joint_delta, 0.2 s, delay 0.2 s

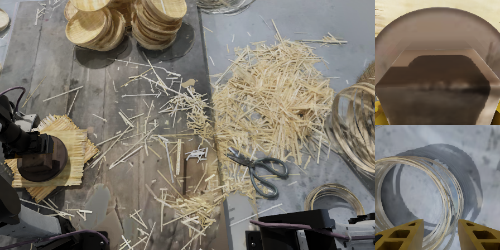R joints -86 61 30 -39 -4 -1, 27 -524 137, 9 -34 -94, -99 -11 -6, 30. L joints 27 96 69 -64 0 18, 258 444 173, -1 0 -100, 15 -99 0, 68. Camera -29 -39 984, 43 1 -90, 1 -100 -1

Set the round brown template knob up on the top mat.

R494531496489536513499 L496487498503502501488
